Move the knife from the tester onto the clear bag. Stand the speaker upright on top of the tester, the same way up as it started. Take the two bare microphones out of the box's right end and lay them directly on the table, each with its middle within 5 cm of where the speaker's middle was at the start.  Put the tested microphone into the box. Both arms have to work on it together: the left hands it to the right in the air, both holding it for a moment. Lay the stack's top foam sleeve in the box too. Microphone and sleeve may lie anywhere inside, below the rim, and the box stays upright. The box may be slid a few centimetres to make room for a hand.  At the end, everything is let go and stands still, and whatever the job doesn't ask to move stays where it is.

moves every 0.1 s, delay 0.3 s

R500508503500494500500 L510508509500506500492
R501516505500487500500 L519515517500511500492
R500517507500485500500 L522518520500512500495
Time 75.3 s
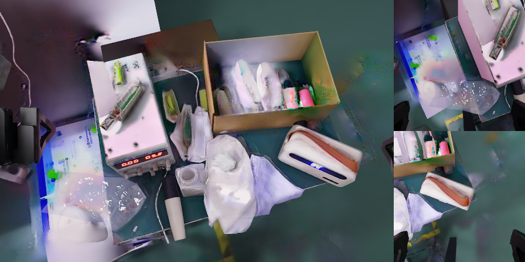C568 R571589277506587548599498490090 L431593288504589546600500492090

R499516510502482501500 L524519524500514500491
R497516513504479501500 L526519526502516499492
R497516512504480501500 L524516524502515499500
R497517513504479501500 L527518524502516499492
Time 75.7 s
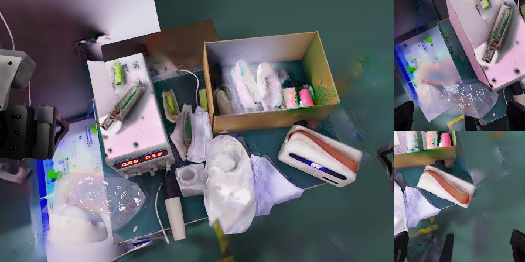C568 R572595276502589545600498498090 L436597292507590544599500484080

R497517514504477501500 L529517526502517499492
R497514512504480501500 L527516523502516499495
R496516512503479501500 L527518524502516499491
R496517512504478502500 L528519525502517499492
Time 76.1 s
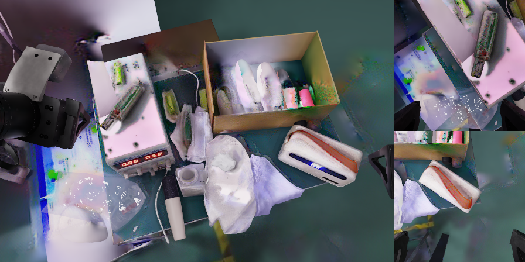C568 R572601278494589545599499515090 L443603299513590543595501470068

R496516510504480502500 L527516522502516498500
R497520510503478502500 L519511515501511498500
R496521511503475502500 L511502507502506498500
R496525513503472502500 L506498503502504498500
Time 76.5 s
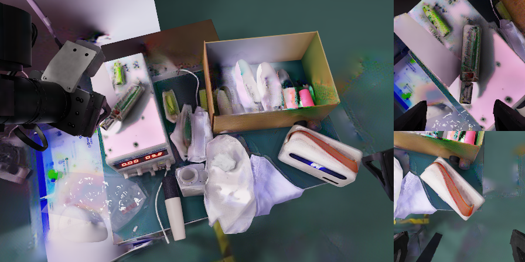C568 R572608281486589543595500532090 L451610306519589540590501455058

R496528512503471503500 L506498501501503498500
R495528511503471503500 L506499500500503498500
R495526510504471503500 L505499499
R494516507504478503500 L504499499
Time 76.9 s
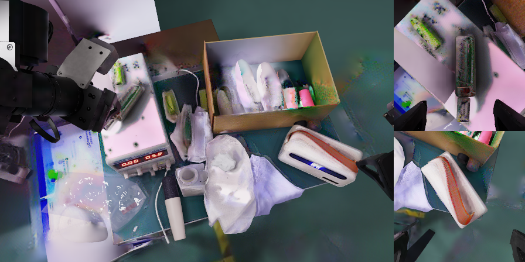C568 R573616284476589538585501552090 L453612309521589540587501451058

R495514506504480503500 L503499499
R495512505504481503500 L502500500
R496513506503482504500
R496508505502487504500
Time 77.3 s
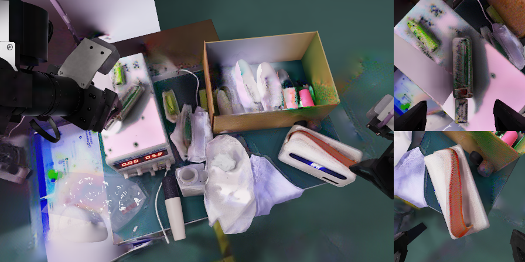C568 R573625287467589531570501571090 L454611308523589540586500449058

R497503506503489503500
R497500506503490503500
R497500506503490504500
R496503505502490504500
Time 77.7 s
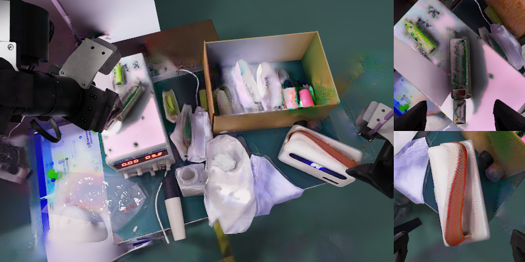C568 R573631288462589526559501581090 L455611308524589540586500449058

R495503503501491504500
R495502503501491504500
R495500503501492504500
R495498502501495505500
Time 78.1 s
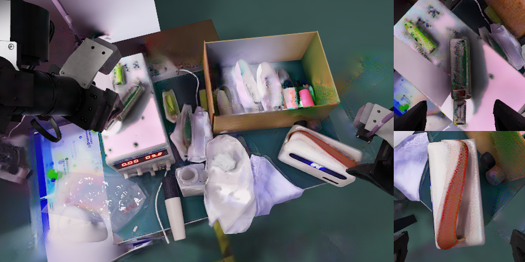C568 R574633289460589524551500586090 L455611309524589540586500449058

R494496500500497505500
R494494500500498505500
R494494500500499505500
R494494500500499505500
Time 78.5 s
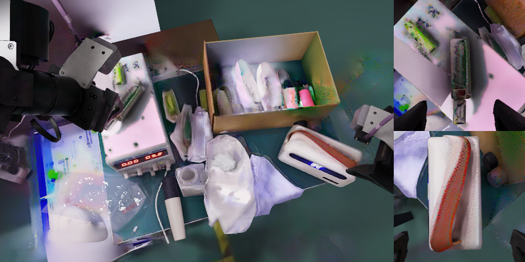C568 R574635290459589522546499589090 L455611308524589540586500449058

R494495499499499505500
R495496499499499504500
R496497499499500503500
R497498498
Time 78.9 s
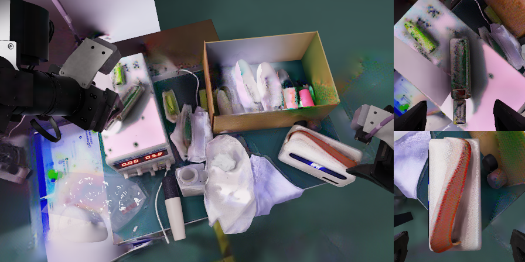C568 R574634290458588522545499589090 L455611308524589539586500449058

hold
hold
hold
hold
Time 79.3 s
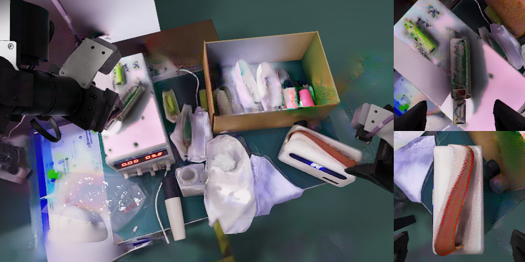C568 R572634290455587522545501589090 L455611308524589539586500449058

hold
R497510500 L502507503500499501500
R493520500 L505513507500498501500
R489529501 L506521510
R486531503 L506527512
R486528508 L504529512
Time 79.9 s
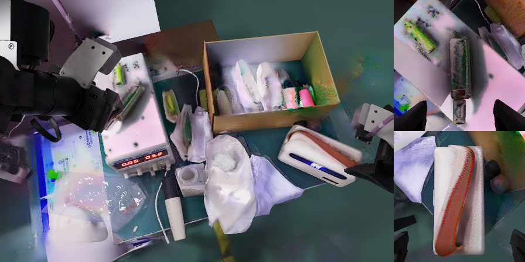C568 R572634290455587522545501589090 L455612309524589539586500448058

R487527510 L503525513
R488528509 L503521512502498500500
R488528507 L503518511502498500500
R489525506 L502516509
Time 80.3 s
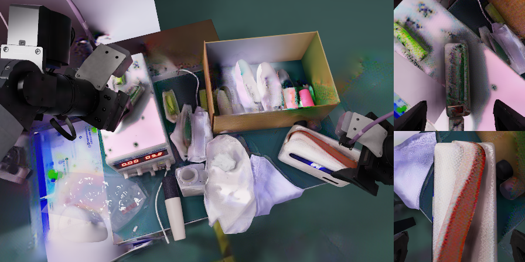C568 R569642290455587521544501590090 L457619311523589538586499449058

R491523506 L502514508
R493519505 L501513505
R494516503 L501512504
R495512500 L500510502500499500491
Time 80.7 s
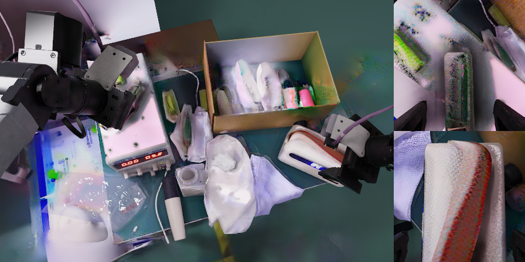C568 R565648292455587522544501590090 L458623314523589539586500449058

R496509499 L500508501500499500491
R496508498 L499507500
R496508497 L499507499
R496508497 L499507499
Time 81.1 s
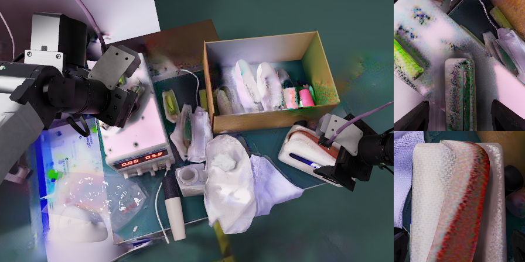C568 R565651294456587523545499589090 L459624315524589540586500449052

R497507497 L499507499
R499504498499500500495 L499506499500499500492
R500502499500500500495 L499503500500499500492
hold
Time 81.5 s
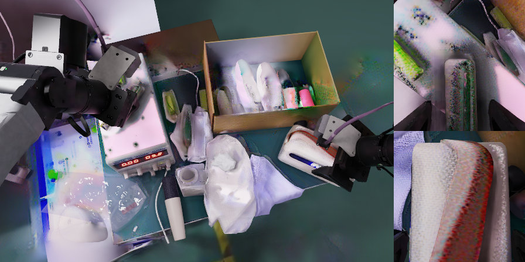C568 R564652294455587522545500589090 L459625315524589540586500449050

hold
hold
hold
R500499500500500500495 L500501499500500500492
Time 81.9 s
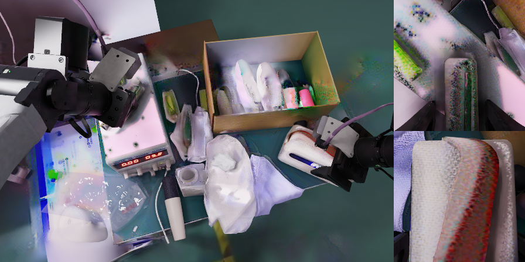C568 R563653293455587522545501589085 L459626315523589540586500450042

R500499500500500500495 L500501499500500500492
L500501498500500500495
L500500498
L500500498
L500500498
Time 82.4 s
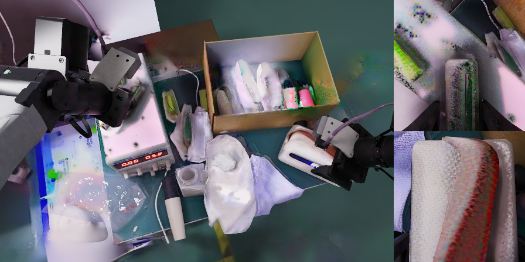C568 R563653293455587522545501589081 L459626316523588541587500450035

R500500500500500500460 L500500497499500500466
R500500500500500500460 L500500498499500500466
R500500498499500500460 L500500498499500500473
R500500498499500500460 L500500498499500500473
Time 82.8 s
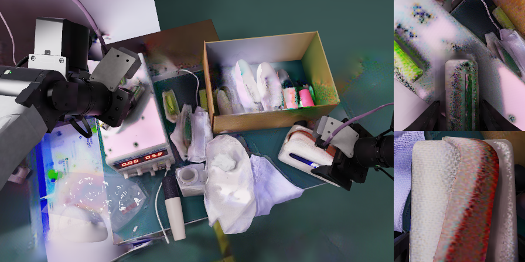C568 R564653294455587523545500589075 L459626316523588541587500450031

R500500498499500500460 L500500498499500500473
L500500498
L500500498
R499495498 L500494498
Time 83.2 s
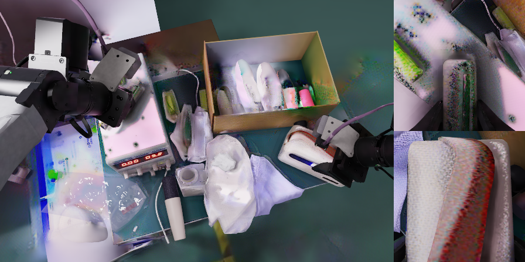C568 R564653294456587523545500589070 L459626316523588541587500450027

R500490498 L499489497
R500471496 L498469494
R500452496 L496450493
R501438499 L497449497503500500490
R502430504506500499490 L498457499505500500490
R501436505507500499490 L499474497503501500490
R500446502506499500490 L499484500
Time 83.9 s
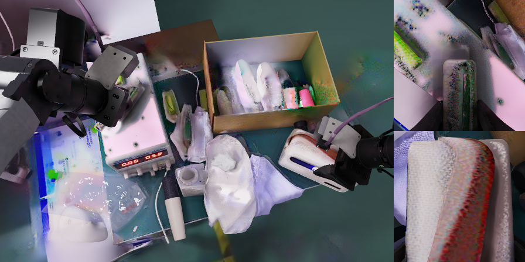C568 R563649291455588517545506589070 L458620313523590537587498450027

R499455501505499500490 L499485504504501500490
R499459502505499500490 L500485508506501500490
R500461504506499500490 L500485509507501500490
R501462505508499499490 L500485510507501500490
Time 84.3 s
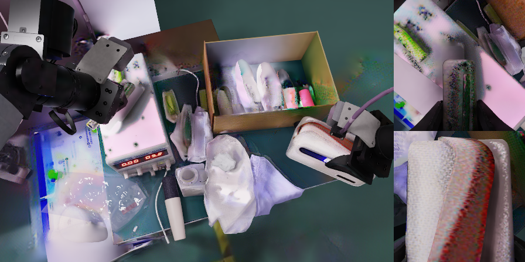C568 R564635291455588518546505589070 L458615311523591535587498450027

R501466505508499499490 L500485510507500500490
R500468505508499499490 L500486510507501500490
R501469506509499499490 L500490508506500500490
R501469507509499499490 L500493506504500500490
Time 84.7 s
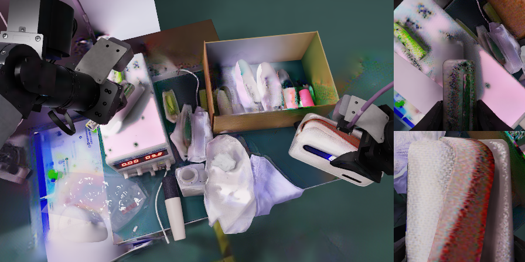C568 R563629291455588515545508589070 L458614311523591535587498450027

R502469507510499499490 L499495504
R502470507510499499490 L499497502
R502473507510499498490
R502476507510500499490
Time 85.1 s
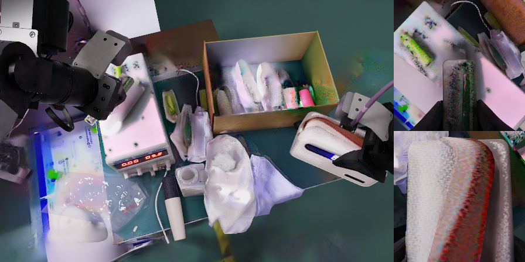C568 R563626290454588514545509589070 L458612312523589539587500450027

R502477507510500499490
R502477508510500498490
R502477508510500498490
R502479507509500499490
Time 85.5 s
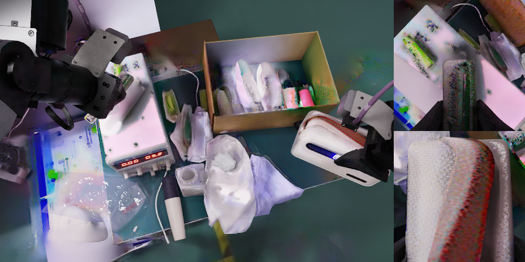C568 R563625290454588514545509589070 L458611313523589540587500450027

R501486506506500500490
R499495503503499501490
R497501502
R497502502
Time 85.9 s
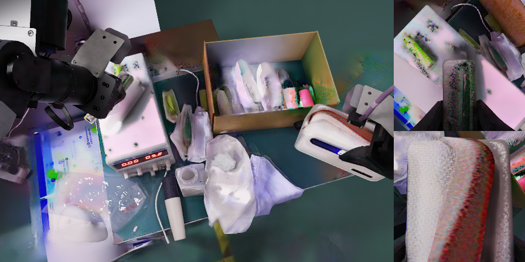C568 R564620291457588520546502589070 L458611313523589540587500450027

R498502502
R498502502
R499503501
R499503501
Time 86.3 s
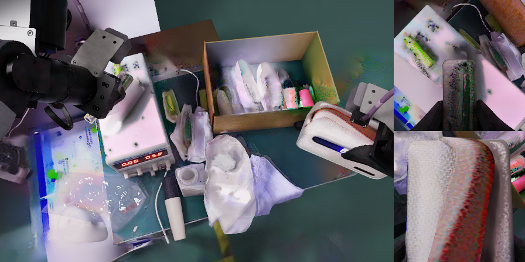C568 R564619291456587522545500589070 L458611313523589540587500450027

R499503501
R500503501
R500503501
R501503501
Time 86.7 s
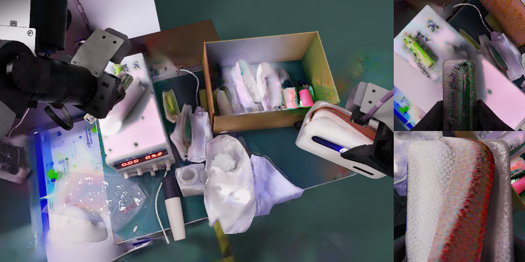C568 R564618292456587522545500589070 L458611313523589540587500450027

R486500503499504500490 L496501486500506500490
R472497506499508501490 L492502471501511500490
R460494508499512501490 L489504458501515500490
R470491505500511500490 L495506466499514499490
R473486506502514499490 L498508466498516499490
R474486508502516498490 L498512463497518499490
R468487511502518498490 L494515453496520499490
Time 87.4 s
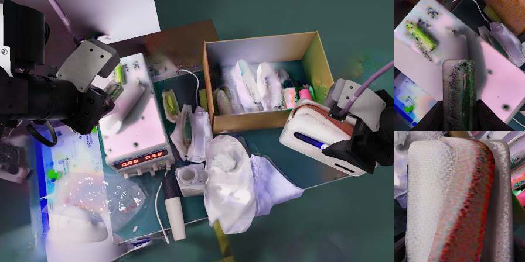C568 R554620293455587521547503588070 L454609306524588542583503445027

R476489509502514498490 L498511463497516499490
R478489511503516497490 L500509462497517498490
R479489513503518496490 L500511459496519498490
R472487516504520496490 L496513451495520498490
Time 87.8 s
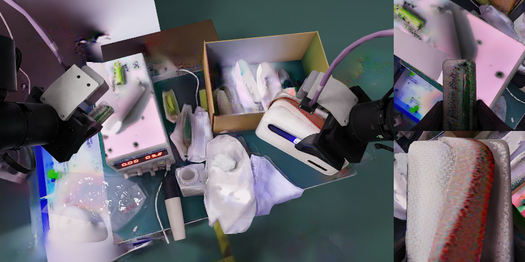C568 R543617295455586524554505584070 L449610296528587540575506434027

R478486514505515497490 L500511461496516497490
R480484517506517497490 L503512461496517497490
R480483519507519496490 L503514460496519496490
R473480523509521496490 L500515454495520496490
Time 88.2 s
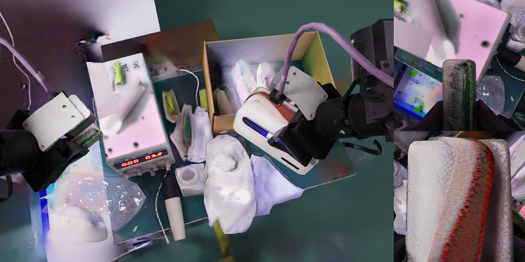C568 R531616296458587525562507578070 L445610285531587537566508425027

R465476525510520497490 L503518457495519496490
R465472530511521498490 L508522461496519496490
R467472534512523498490 L510525465495518495490
R467477535511523498490 L512529474496515495490
